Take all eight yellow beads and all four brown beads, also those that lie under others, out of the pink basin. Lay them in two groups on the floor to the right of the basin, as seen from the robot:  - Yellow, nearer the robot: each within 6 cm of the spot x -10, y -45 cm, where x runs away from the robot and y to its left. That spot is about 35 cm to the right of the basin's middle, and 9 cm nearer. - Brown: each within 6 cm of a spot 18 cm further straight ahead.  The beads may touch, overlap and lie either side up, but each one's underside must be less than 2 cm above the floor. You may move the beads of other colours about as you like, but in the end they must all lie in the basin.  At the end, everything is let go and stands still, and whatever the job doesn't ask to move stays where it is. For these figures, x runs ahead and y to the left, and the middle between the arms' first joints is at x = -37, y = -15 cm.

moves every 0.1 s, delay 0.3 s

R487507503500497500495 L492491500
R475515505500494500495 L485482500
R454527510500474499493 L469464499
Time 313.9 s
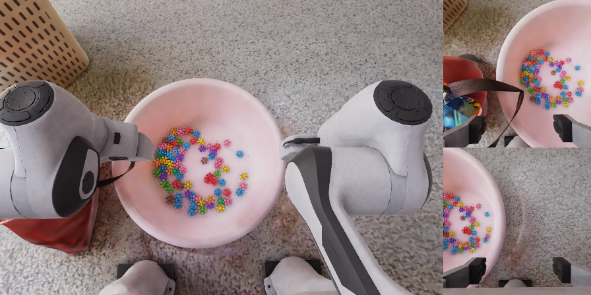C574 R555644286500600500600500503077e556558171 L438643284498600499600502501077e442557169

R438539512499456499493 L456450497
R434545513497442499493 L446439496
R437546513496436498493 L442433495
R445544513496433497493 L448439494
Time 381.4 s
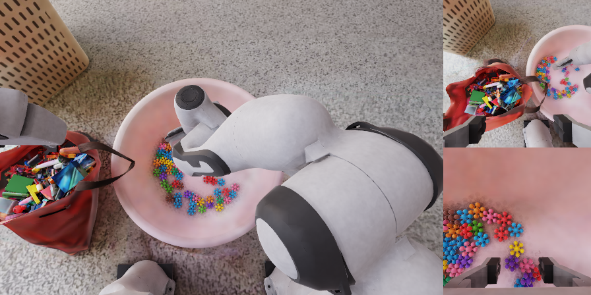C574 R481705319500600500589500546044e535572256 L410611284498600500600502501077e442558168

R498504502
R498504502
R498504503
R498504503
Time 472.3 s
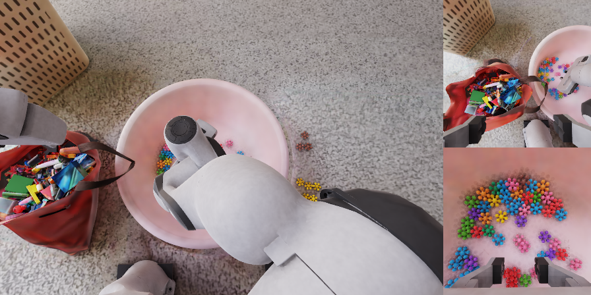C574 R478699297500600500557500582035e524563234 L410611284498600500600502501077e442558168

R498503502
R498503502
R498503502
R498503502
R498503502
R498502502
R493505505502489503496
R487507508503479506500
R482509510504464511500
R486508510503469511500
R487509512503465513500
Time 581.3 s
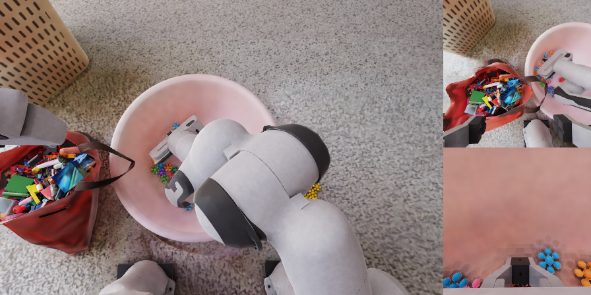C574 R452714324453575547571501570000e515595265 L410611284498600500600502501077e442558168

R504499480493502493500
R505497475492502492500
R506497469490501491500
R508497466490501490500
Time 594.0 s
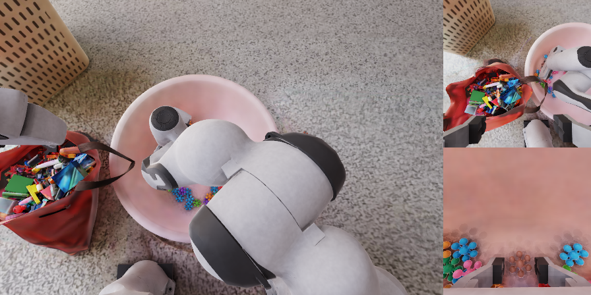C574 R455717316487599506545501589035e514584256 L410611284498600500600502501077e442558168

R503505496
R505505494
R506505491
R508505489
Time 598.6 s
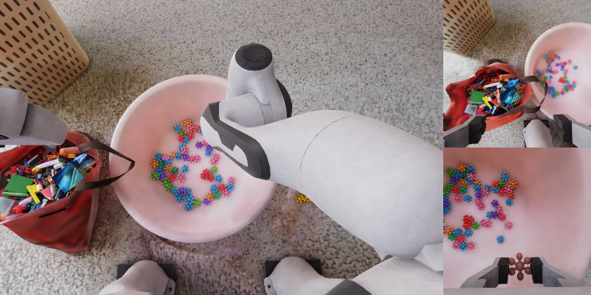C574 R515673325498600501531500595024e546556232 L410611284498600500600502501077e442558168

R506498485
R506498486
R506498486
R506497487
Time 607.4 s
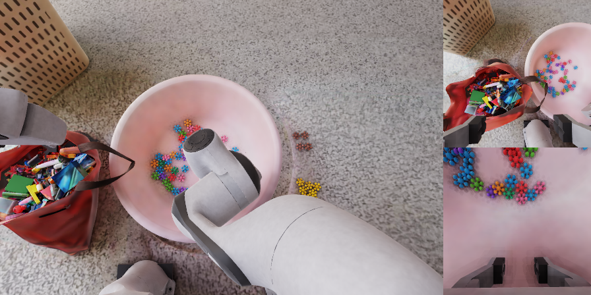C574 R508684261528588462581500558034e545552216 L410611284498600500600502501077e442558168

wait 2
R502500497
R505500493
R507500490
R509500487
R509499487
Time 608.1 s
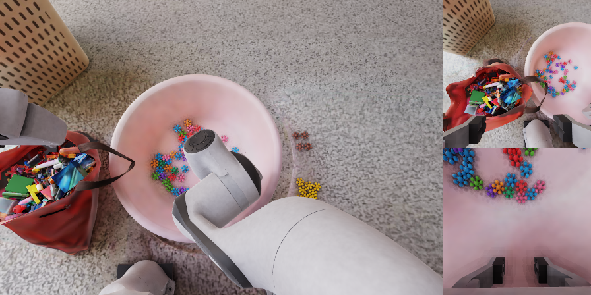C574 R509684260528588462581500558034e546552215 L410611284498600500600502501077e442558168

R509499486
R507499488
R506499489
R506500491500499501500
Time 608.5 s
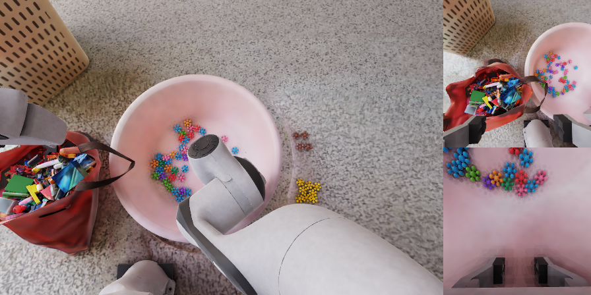C574 R511685257529587461581500558034e547552213 L410611284498600500600502501077e442558168

R505501492
R504501494
R502502496
R502502497
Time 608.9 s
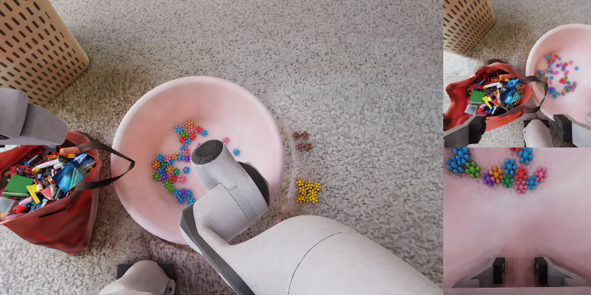C574 R513684255528588461581499558034e549551210 L410611284498600500600502501077e442558168

R501502497
R501502497
R501502497
R501502498
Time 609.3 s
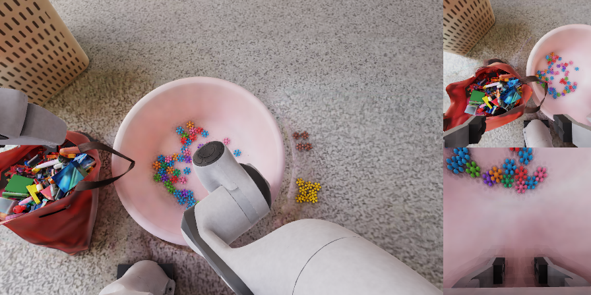C574 R514684254528588461581499558034e549551209 L410611284498600500600502501077e442558168

R501502499
hold
hold
hold
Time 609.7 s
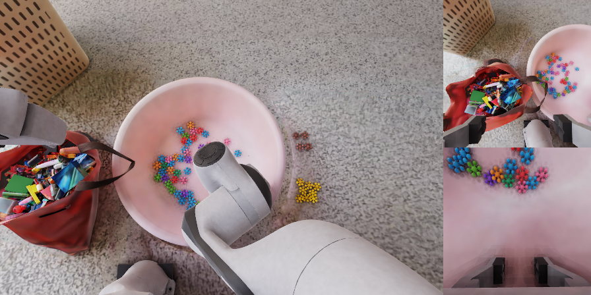C574 R514684253528588461581500559034e549551209 L410611284498600500600502501077e442558168

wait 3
R497495505
R494490509
R492479516
R490467524
R509456535502498501500
R529450543504496502500
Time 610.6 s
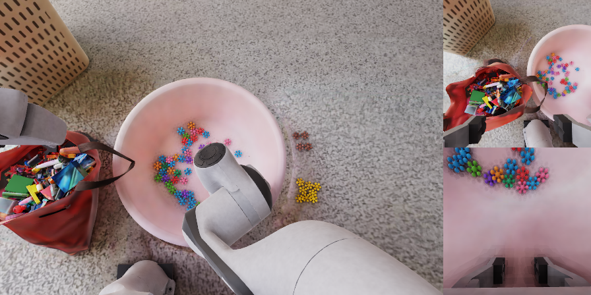C574 R514684253528588461581500559034e550551208 L410611284498600500600502501077e442558168

R555457546507493504500
R572464544510490506500
R581475537513488509500
R584483530515486510500
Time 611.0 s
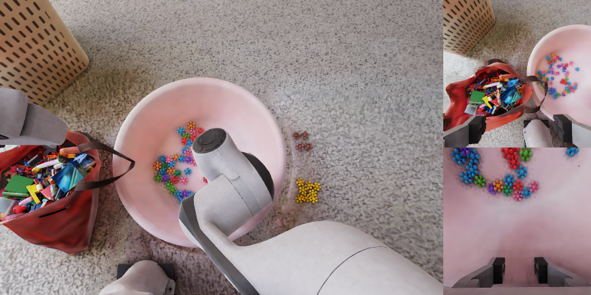C574 R515675261527589463579501561034e553551204 L410611284498600500600502501077e442558168

R584490526516485512500
R583493524517484513500
R583495524516485513500
R583495524515486512500
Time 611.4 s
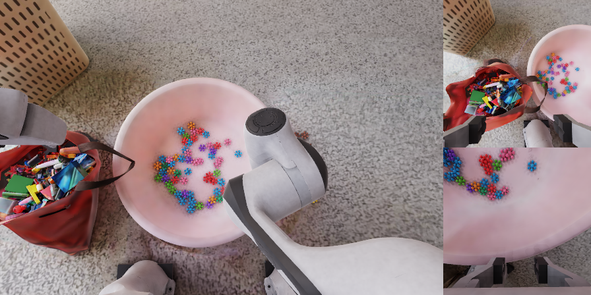C574 R537669273520595476571503570034e561552193 L410611284498600500600502501077e442558168

R584496525512487510500
R584497526510489509500
R577498524506492504500
R571499524503496500500
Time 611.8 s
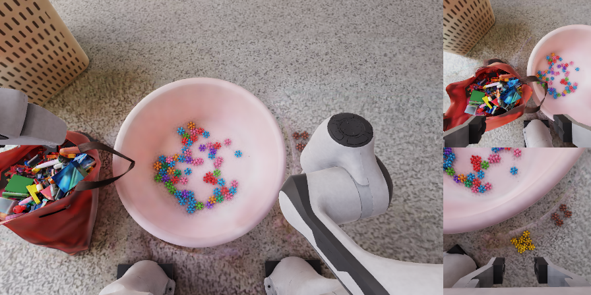C574 R560669280506600492559503581034e566554184 L410611284498600500600502501077e442558168

R558500522500498496500
R548502520498499494500
R536503515497500494500
R527503512497500494500
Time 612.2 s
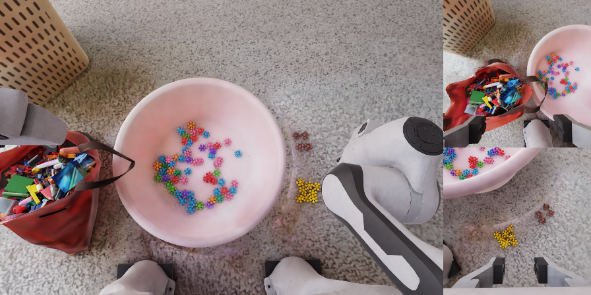C574 R578668285495600502552501585034e569555183 L410611284498600500600502501077e442558168

R522502509497500495500
R520501508498500495500
R519500508498500496500
R519500508498500496500
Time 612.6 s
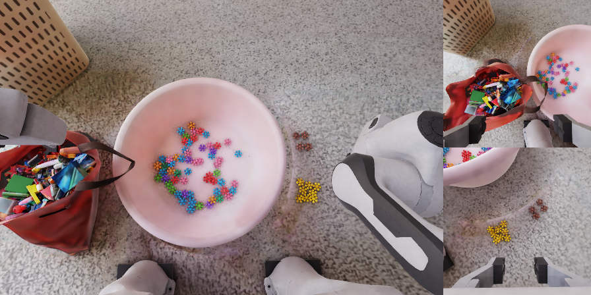C574 R583669287496600502552500586034e569554188 L410611284498600500600502501077e442558168

R517500506498500496500
R513501504498500496500
R507501502
R502501500
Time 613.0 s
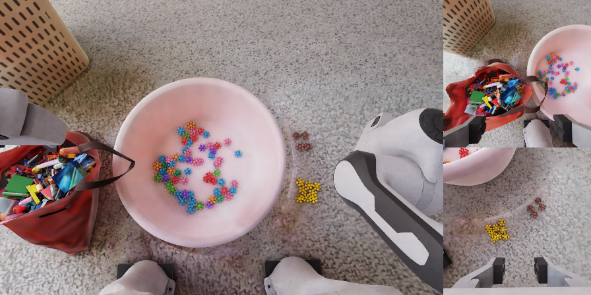C574 R586668288498600501552500586034e569553190 L410611284498600500600502501077e442558168

hold
R498498498
R497498498
R497498498
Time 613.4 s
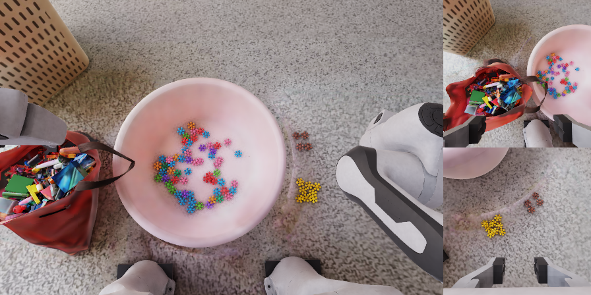C574 R589669290501600499551500586034e568553193 L410611284498600500600502501077e442558168

R497498498
R497498498
R497498498
R497498498
R497498498
R498498498
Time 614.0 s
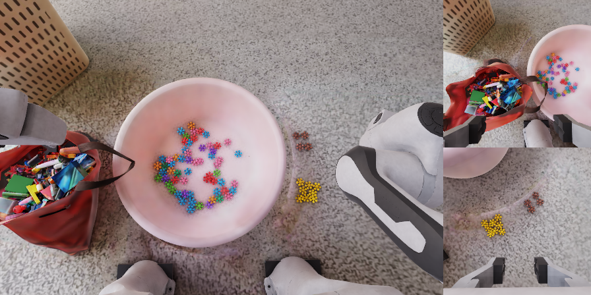C574 R589669290501600499551500586034e568553193 L410611284498600500600502501077e442558168

R498499498
R498499498
R499500498
hold
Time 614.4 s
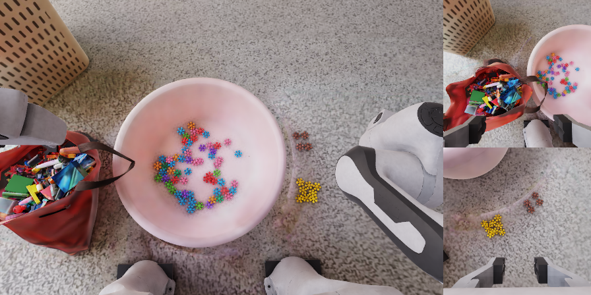C574 R588669290501600500552500586034e568553193 L410611284498600500600502501077e442558168

hold
hold
hold
hold
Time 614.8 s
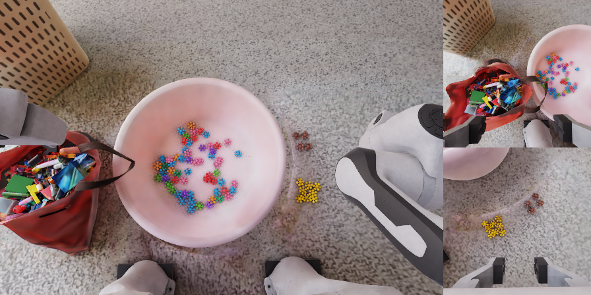C574 R588669289501600500552499586034e568553192 L410611284498600500600502501077e442558168

hold
hold
hold
hold
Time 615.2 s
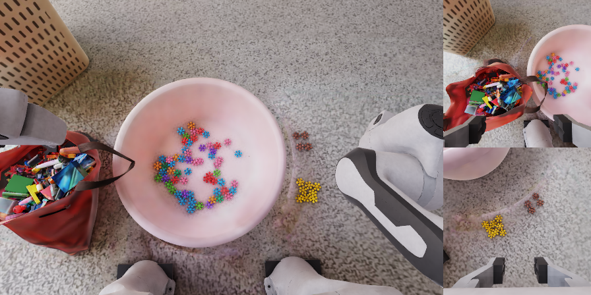C574 R588669289501600500552500586034e568553192 L410611284498600500600502501077e442558168

hold
hold
hold
hold
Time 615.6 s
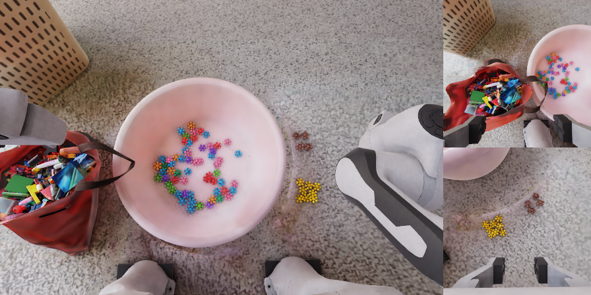C574 R588669289501600500552500586034e568553192 L410611284498600500600502501077e442558168

hold
hold
hold
hold
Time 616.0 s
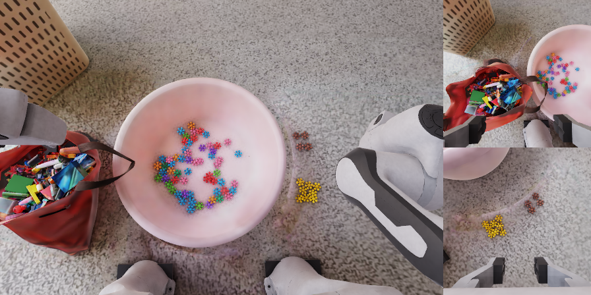C574 R588669289501600500552500585034e568553192 L410611284498600500600502501077e442558168

done
